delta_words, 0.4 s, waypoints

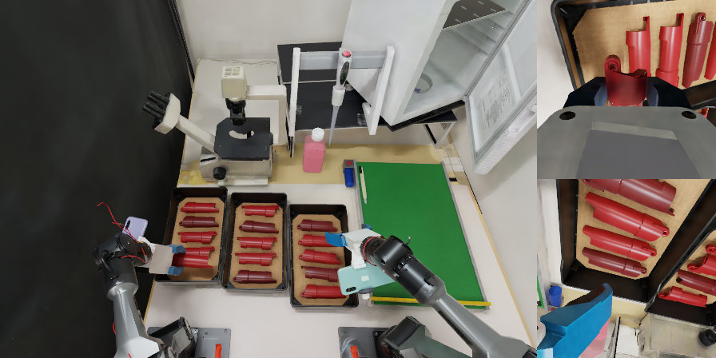R 205 854 390, -10 86 49, -96 4 -27, 86. L -273 902 327, 12 93 34, 8 -35 93, 36. Camera 1007, -2 83 56, 100 2 0

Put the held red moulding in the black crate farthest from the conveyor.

R left 2 down 2 away 4 tipnear 1 cw 2 tipleft 1 open 1 L left 9 down 6 near 7 tipnear 1 ccw 3 tipright 2 close 7
